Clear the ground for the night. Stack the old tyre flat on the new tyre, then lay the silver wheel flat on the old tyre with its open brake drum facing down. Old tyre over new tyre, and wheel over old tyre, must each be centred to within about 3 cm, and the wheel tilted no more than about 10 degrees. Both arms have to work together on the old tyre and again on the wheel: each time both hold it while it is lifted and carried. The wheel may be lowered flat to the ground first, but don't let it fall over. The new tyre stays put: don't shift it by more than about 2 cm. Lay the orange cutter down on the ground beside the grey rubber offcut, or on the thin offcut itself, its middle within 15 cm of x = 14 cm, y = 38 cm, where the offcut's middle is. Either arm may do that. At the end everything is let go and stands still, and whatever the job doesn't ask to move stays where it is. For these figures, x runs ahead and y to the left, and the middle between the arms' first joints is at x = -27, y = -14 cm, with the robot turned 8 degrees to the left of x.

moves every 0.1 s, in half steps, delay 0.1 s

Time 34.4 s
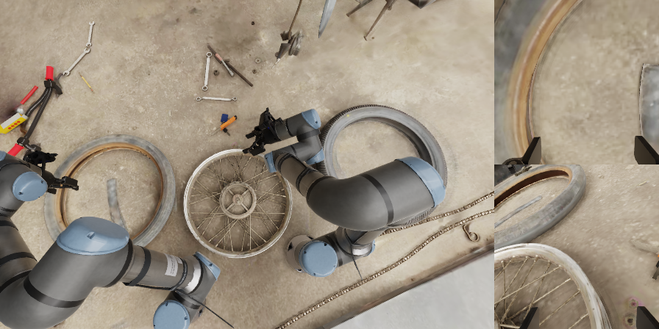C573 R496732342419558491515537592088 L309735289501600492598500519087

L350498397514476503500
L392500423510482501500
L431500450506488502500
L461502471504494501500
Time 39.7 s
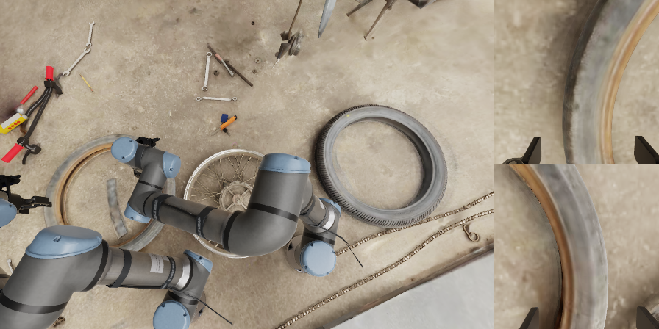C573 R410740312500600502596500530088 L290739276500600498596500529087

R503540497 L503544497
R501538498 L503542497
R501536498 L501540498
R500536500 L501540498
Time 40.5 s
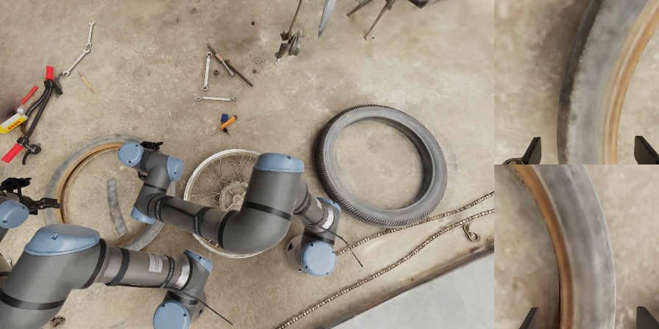C573 R410748311500600502596500530088 L291748275500600498596500529087

R503526499 L499530497
R503524499 L499528497
R502522501 L499526497
R502520501 L501524498
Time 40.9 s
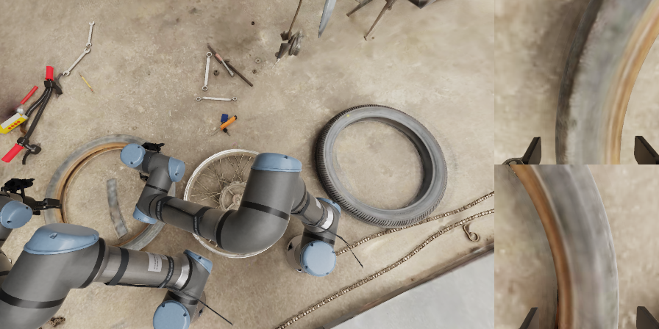C573 R410751311500600502596500530088 L291751275500600498596500529087

R500518500 L501522498
R500516500 L501520498
R502516501 L501518498
R502514501 L501516498
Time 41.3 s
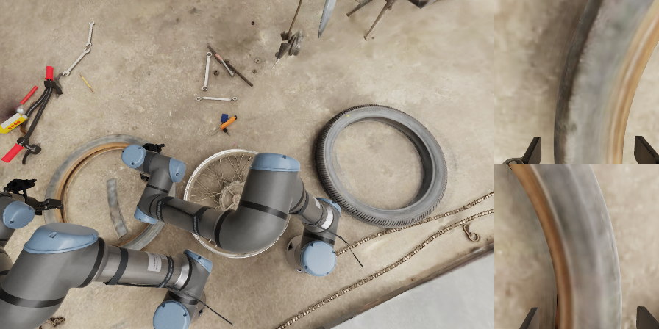C573 R410753311500600502596500530088 L291753275500600498596500529087

R502514501 L499516497
R503512499 L498516499
R502512501 L498516499
R502512501 L499514497
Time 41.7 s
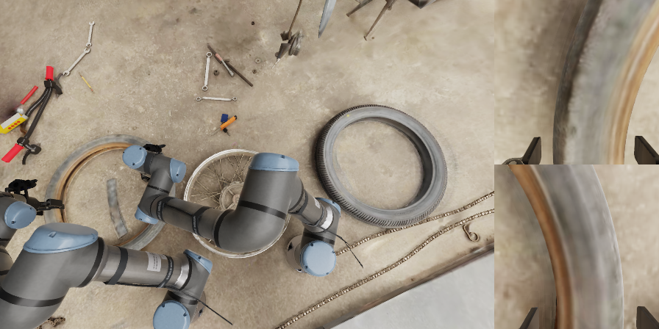C573 R410755311500600502596500530088 L291754275500600498596500529087

R502512501 L501514498
R502512501 L501514498
R502510501 L501514498
R502510501 L501514498
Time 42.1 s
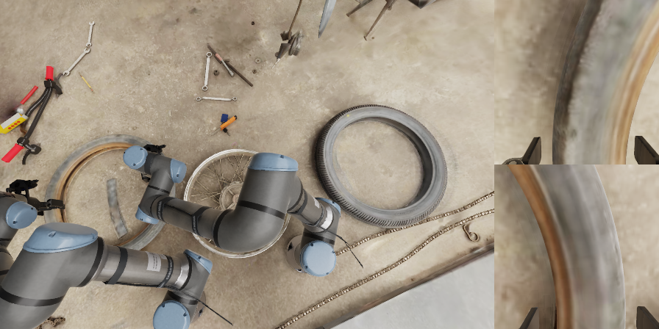C573 R410755311500600502596500530088 L291755275500600498596500529087

R502510501 L501514498
R502510501 L501514498
R503510499 L499512497
R503508499 L498510499
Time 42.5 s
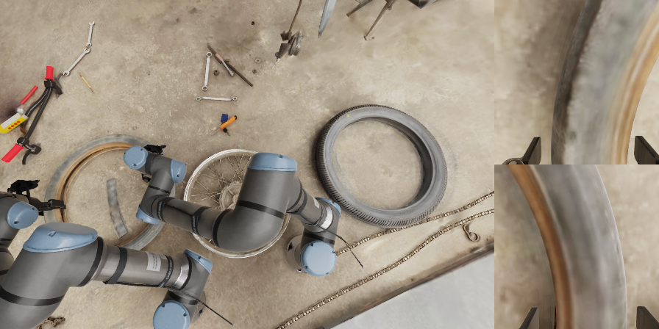C573 R410756311500600502596500530088 L291756275500600498596500529087

R503506499 L498510499
R502504501 L498508499
L498506499
L498506499
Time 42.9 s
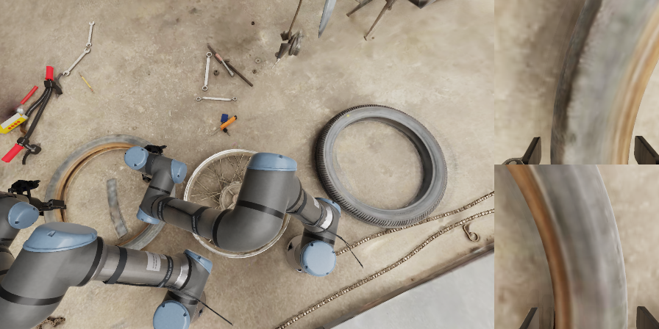C573 R410757311500600502596500530088 L291757275500600498596500529087

L498504499
L498504499
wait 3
R501500498500500500460 L501502498500500500460
R501500498500500500460 L501502498500500500460
R501500498500500500460 L500502500500500500460
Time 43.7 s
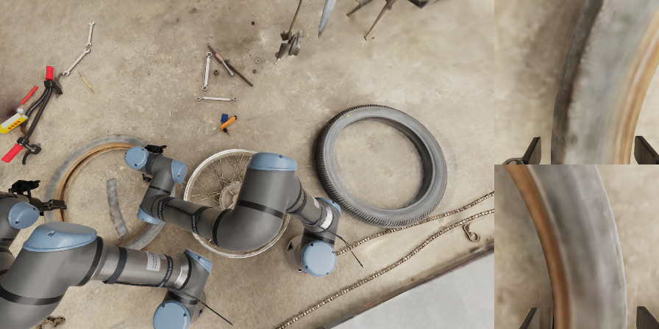C573 R410757312500600501596500530088 L291757275500600498596500529087

hold
R498498499500500500460 L502502501500500500460
R504500501501500498460 L503496499500500500460
R504500501501500498460 L505492498500500500460
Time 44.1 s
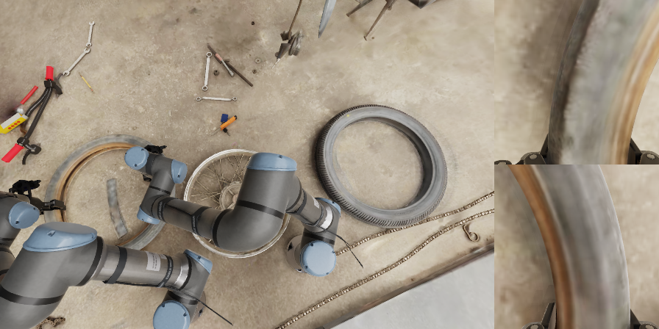C573 R409757311499600501596500530061 L291757276501600499596500529065

R504500501501500498460 L505492498500500500460
R504500501 L505494498
L505494498
L504494499
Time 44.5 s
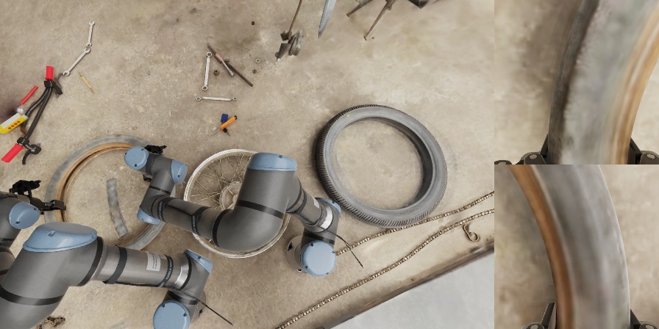C573 R410757311499600501596500530061 L291757275501600499596500529065

L504494499
R504488501 L504482501
R504476501 L504470501
R506466502 L506458502
R504454501 L503448503
R501448503 L503442503
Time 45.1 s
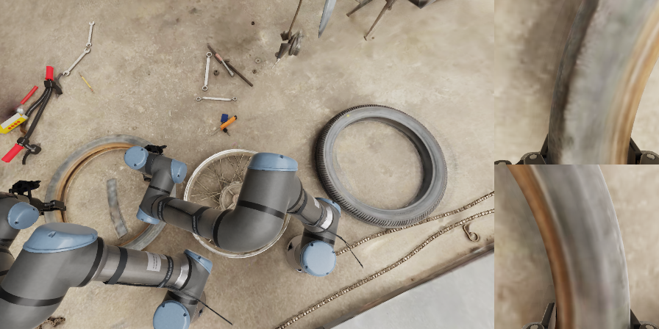C573 R410756311500600501596499530061 L292756275502600498596499529065

R508448503 L507442505
R511448504 L511442506
R515448505 L515442505
R517448506 L517442506
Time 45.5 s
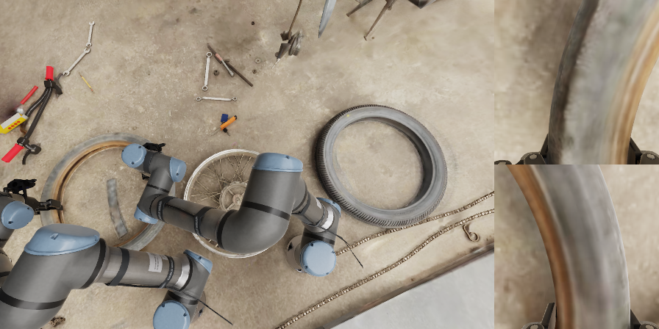C573 R411750311500600501596499530061 L293750275502600498596499529065

R519448507 L519444507
R515456505 L517452506
R511468504 L511464506
R508478503 L507474505
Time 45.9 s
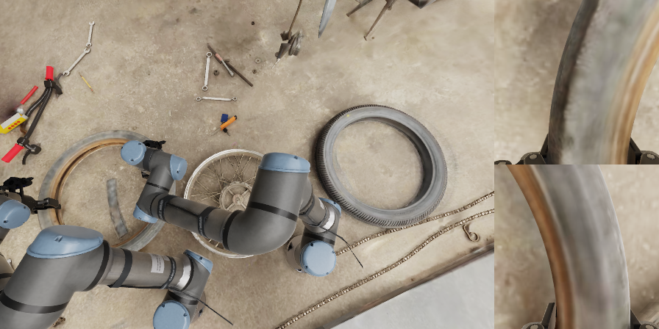C573 R413745312500600501596499530061 L295744275501600498596499529065

R504486501 L503482503
R501490503 L501486503
R501492503 L501488503
R501494503 L501490503
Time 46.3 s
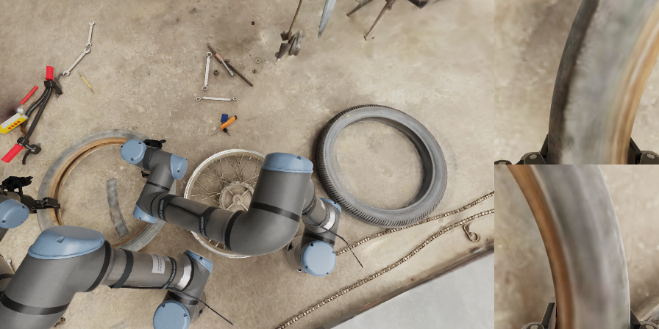C573 R414744312500600501596500530061 L296743276501600498596499529065

R499496502 L501492503
L499496502
hold
hold
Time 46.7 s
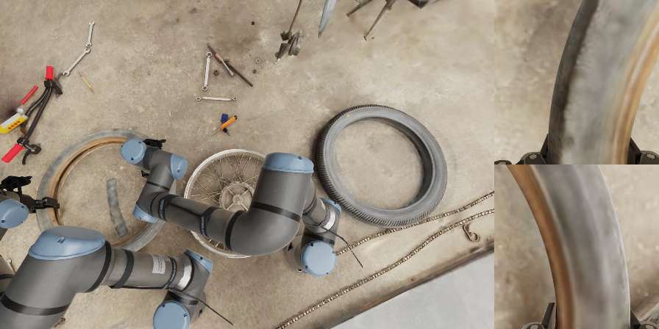C573 R414743312500600502596500530061 L296742276501600498596500529065

hold
R510490501 L509492503
R518482504 L518484504
R528476506 L528478506
R525480502 L524482504
R530480504 L530482504
R534482506 L534484506
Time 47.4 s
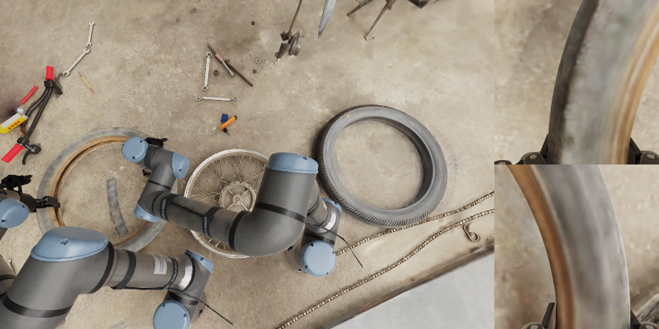C573 R417741313500600502596499529061 L299740276501600499596500529065

R538482505 L538484507
R542482507 L542484507
R544482507 L544484507
R546482508 L546484508
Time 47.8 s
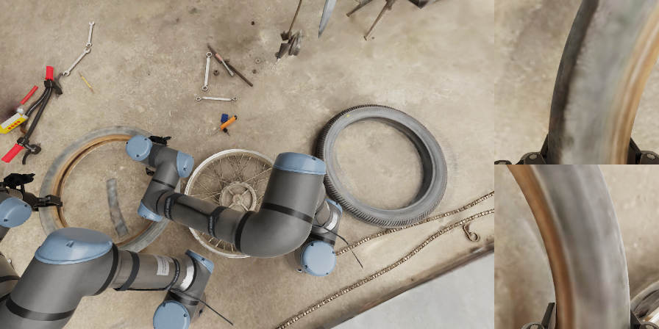C573 R421739314500600502596499529061 L303738277501600499596500529065

R538486505 L538488507
R538488505 L538490507
R540490506 L540492506
R542490507 L542492507
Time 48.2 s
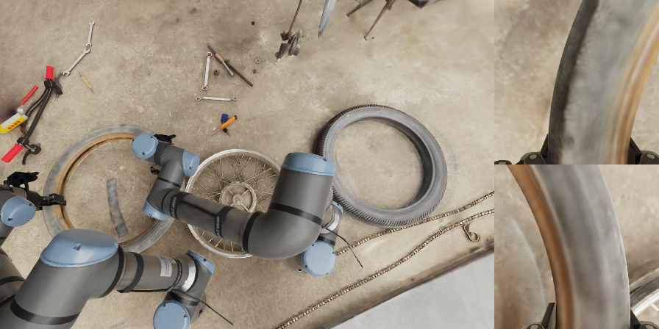C573 R426737314500600502596499529061 L308736278501600499596500529065

R546490508 L546492508
R546492508 L548492509
R548492509 L548492509
R549492507 L548492509
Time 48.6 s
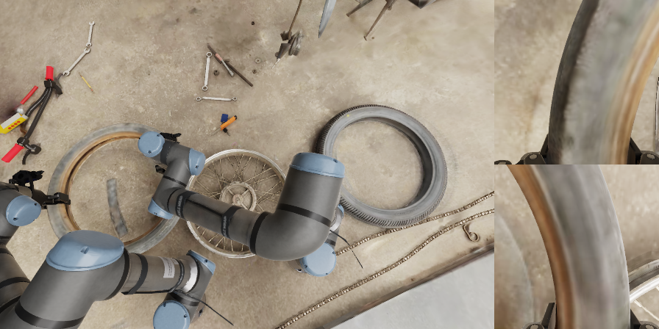C573 R432736315500600502596499530061 L314735279501600499596500529065

R549490507 L548492509
R540492506 L540494508
R540494506 L540496508
R540494506 L540496508
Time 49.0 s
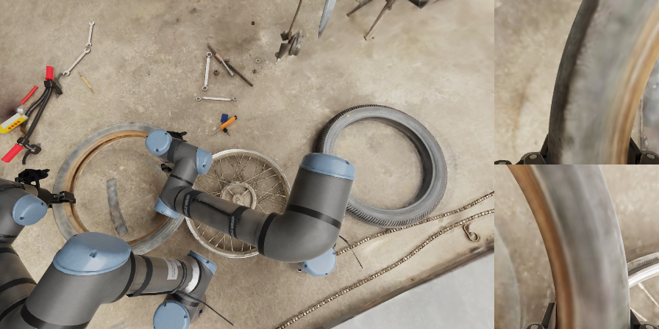C573 R437735316500600502596499530061 L319734280501600498596500529065

R542494507 L542496509
R544494507 L546496508
R546494508 L548496509
R548494509 L548496509
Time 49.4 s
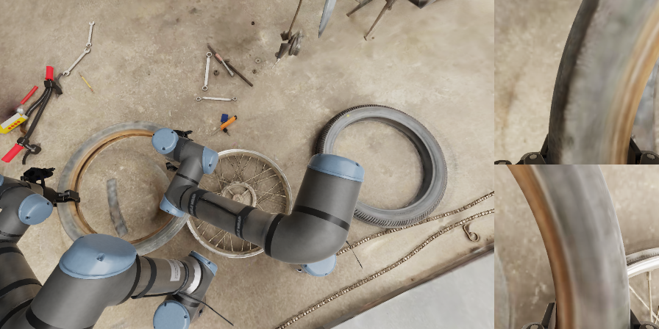C573 R442734317500600502596499530061 L324733281501600498596500529065

R549494507 L548496509
R549494507 L548496509
R538496505 L538496507
R538496505 L540498508
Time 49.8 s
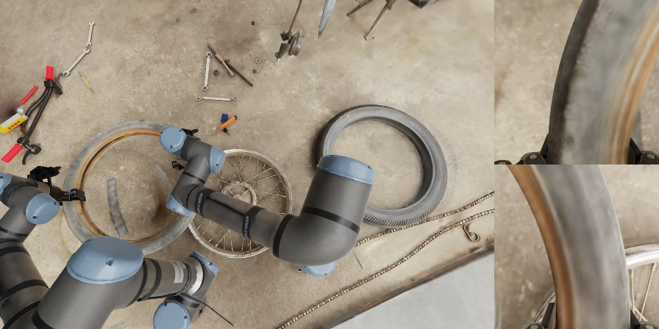C573 R448733318500600502596499529061 L330732282501600498596500529065

R540496506 L540498508
R542496507 L544498507
R546496508 L546498508
R546496508 L548498509
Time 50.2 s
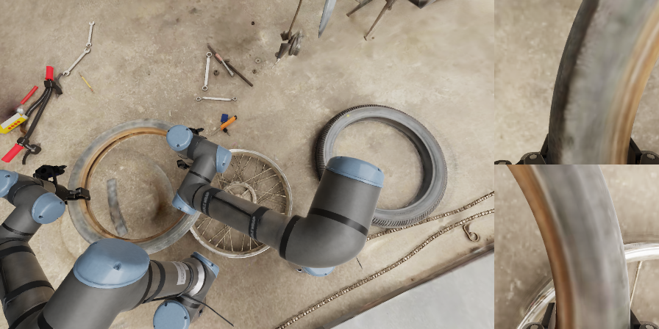C573 R453733319500600502596499530061 L335732283501600498596500529065

R548496509 L548498509
R549496507 L548498509
R549496507 L548498509
R537498505 L538500507
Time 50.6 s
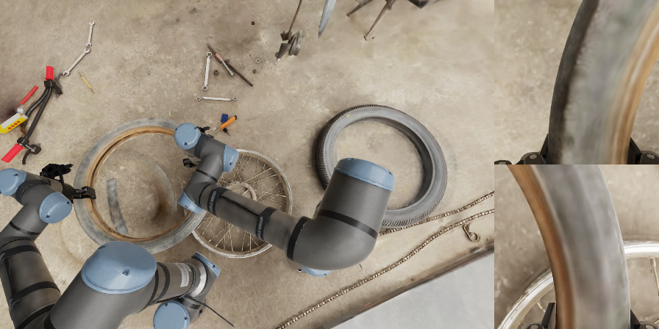C573 R459732320500600502596499530061 L341731284501600498596500529065

R537498505 L538500507
R538498507 L538500507
R542498507 L542500509
R544498507 L544500507
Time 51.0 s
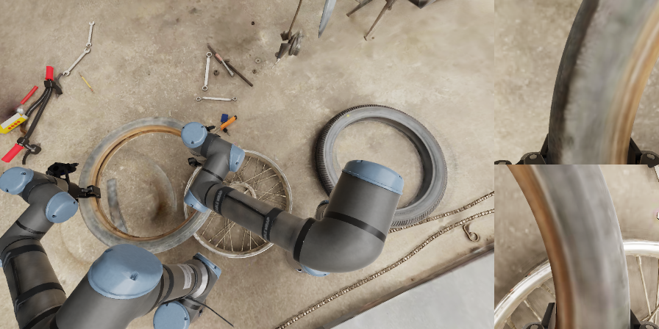C573 R463732321500600502596499530061 L345731285501600498596500529065

R546498508 L546500508
R549498507 L548500509
R549498507 L548500509
R549498507 L548498509
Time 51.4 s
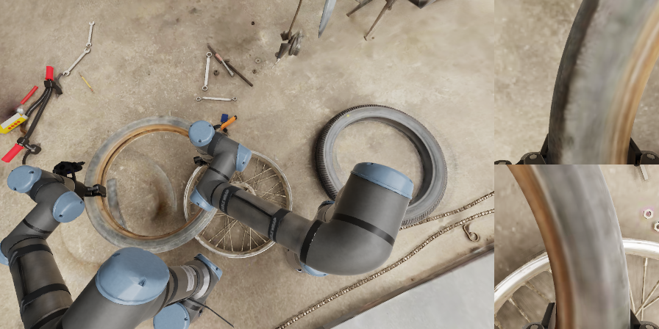C573 R469732322500600502596499530061 L351731286501600498596500529065

R538498505 L538500507
R538498505 L538500507
R540498506 L540500508
R542498507 L542500509
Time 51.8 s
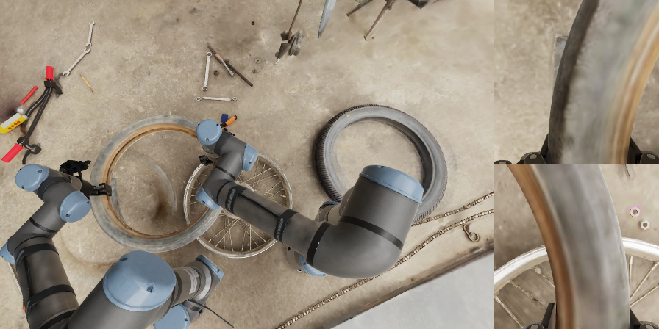C573 R473732323500600502596499529061 L355731286501600498596500529065

R546498508 L546500508
R546498508 L548500509
R548498509 L548500509
R549500507 L548500509
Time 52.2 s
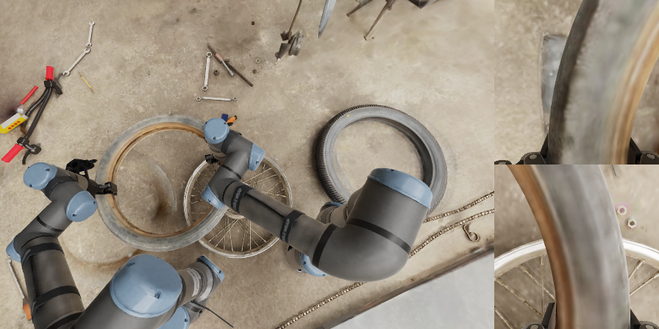C573 R480731324500600502596499530061 L362730288501600498596500529065

R549500507 L548500509
R537500505 L536502507
R537500505 L536502507
R538500505 L538502507
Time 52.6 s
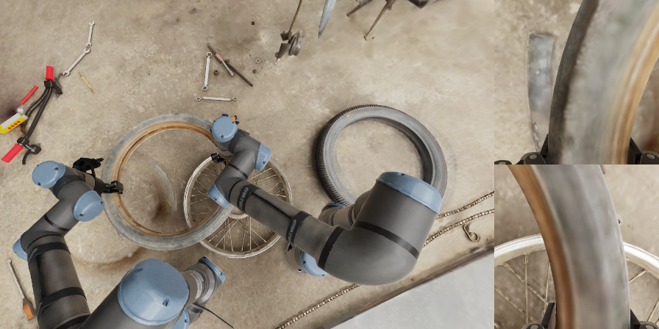C573 R485731325500600502596499530061 L367730289501600498596500529065

R542500507 L542502509
R544500507 L546502508
R546498508 L546500508
R546498508 L548500509
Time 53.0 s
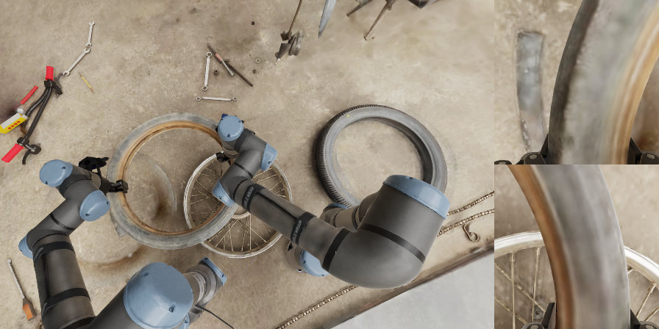C573 R490731326500600502596499530061 L372730289501600498596500529065

R549498507 L548500509
R549500507 L548502509
R549500507 L548502509
R549500507 L548502509
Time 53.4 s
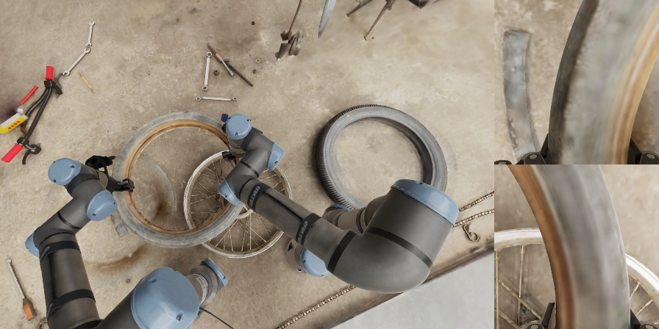C573 R496731327500600502596499530061 L378730290501600499596500529065

R549500507 L548502509
R549500507 L548502509
R549500507 L548502509
R549500507 L548502509
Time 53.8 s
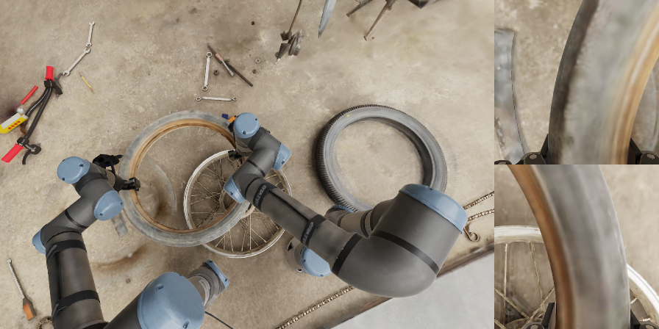C573 R501731328500600502596499530061 L383730291501600498596500529065

R549500507 L548502509
R549500507 L548502509
R538500505 L538502507
R538500505 L538502507
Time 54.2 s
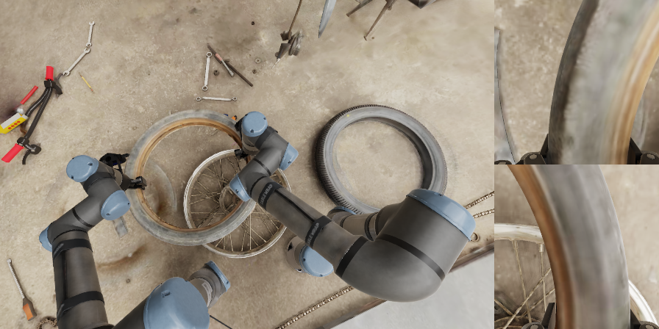C573 R507731329500600502596499530061 L389730293501600498596500529065

R538500505 L538502507
R542500507 L542502507
R545500505 L544502507
R547500506 L546502508
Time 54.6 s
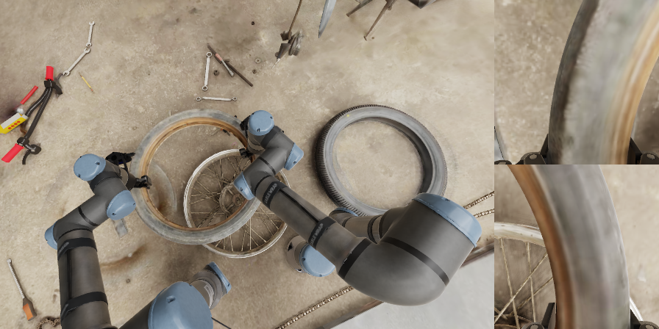C573 R512731330500600502596499530061 L394730293501600498596500529065

R549500507 L548502509
R549500507 L548502509
R549502507 L549504507
R538502505 L538504505
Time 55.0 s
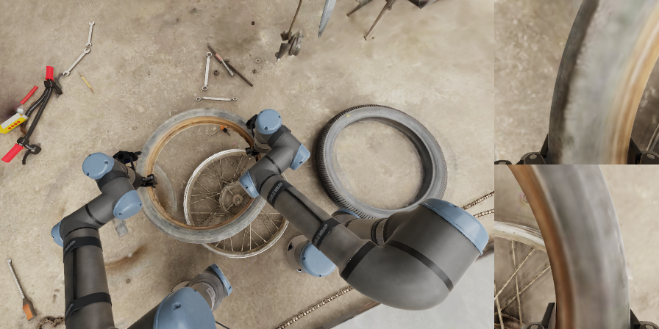C573 R517731331500600502596499530061 L399730294501600499596500529065

R538502505 L538504505
R540500506 L540502506
R543500505 L542502507
R547500506 L546502508
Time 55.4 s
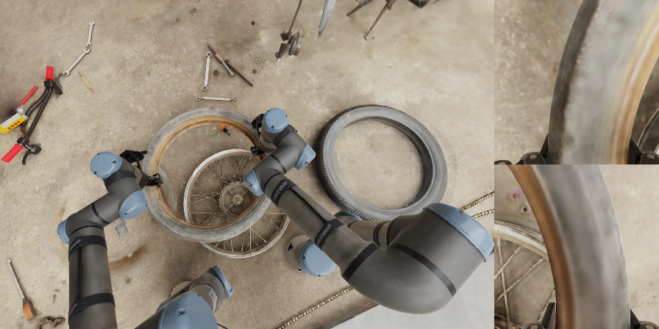C573 R523731331500600502596499530061 L405730295501600499596500529065

R547500506 L549502507
R549500505 L549502507
R549500505 L549502507
R549500505 L549502507
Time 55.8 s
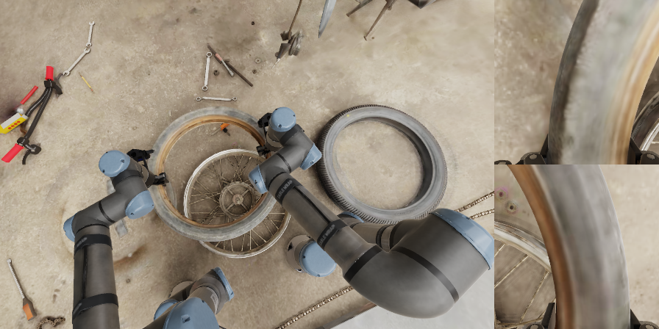C573 R528731332500600502596499530061 L410730296501600499596500529065

R538500505 L538502505
R538500505 L538502505
R539500503 L540504506
R543502505 L543504505
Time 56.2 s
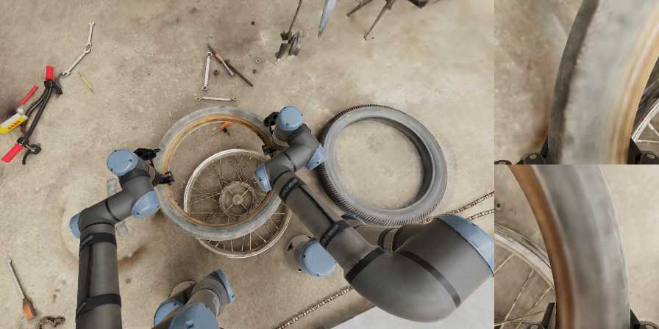C573 R534731333500600502596499530061 L416730297501600499596500529065

R545502504 L547504506
R547502506 L547502506
R549500507 L549502507
R549500507 L549502507
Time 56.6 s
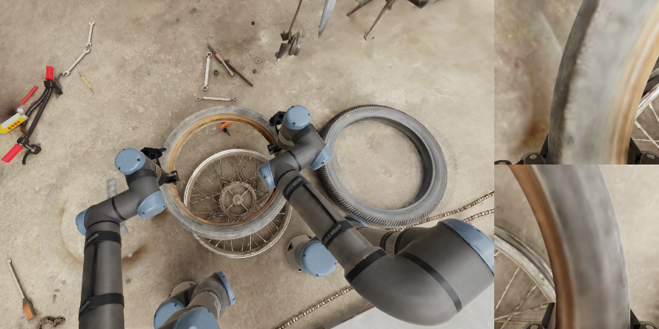C573 R539731334500600502596499529061 L421730298501600499596500529065

R549500507 L549502507
R539500503 L538502505
R539500503 L538502505
R539500503 L540502506
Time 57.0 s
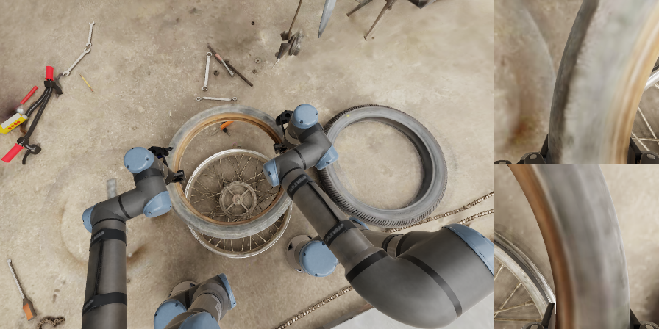C573 R545731335500600502596499530061 L427730298501600499596500529065

R543500505 L543502505
R545500505 L547502506
R547500506 L547502506
R549500507 L549502507
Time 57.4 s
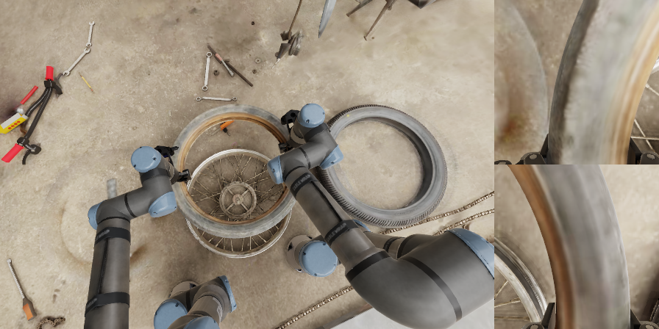C573 R549731335500600502596499530061 L431730299501600499596500529065

R549500507 L549502507
R549500507 L549504507
R538500505 L540504506
R538500505 L540504506
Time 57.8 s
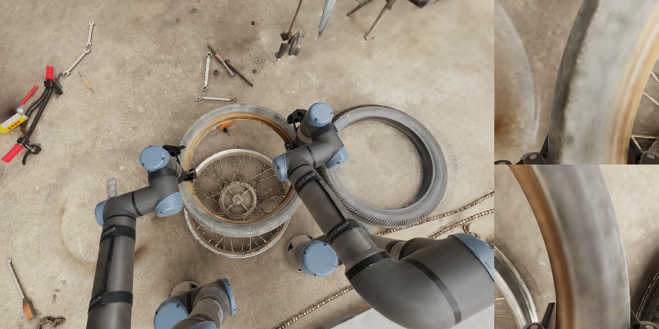C573 R556731336500600502596500530061 L438730300501600499596500529065

R540500506 L540504506
R542500507 L542504507
R544500507 L546504508
R547500506 L546502508
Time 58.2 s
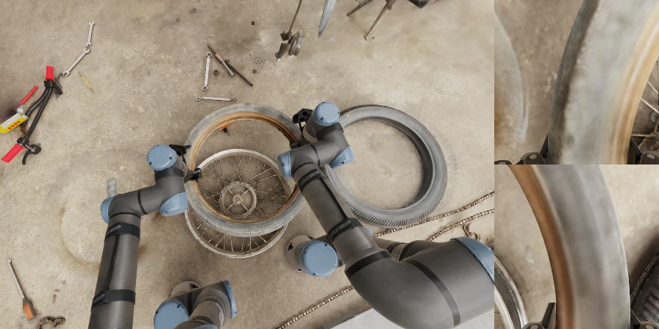C573 R561731336500600501596499530061 L443730300501600499596500529065

R547500506 L548502509
R549500507 L549502507
R549500507 L549504507
R538500505 L538504505
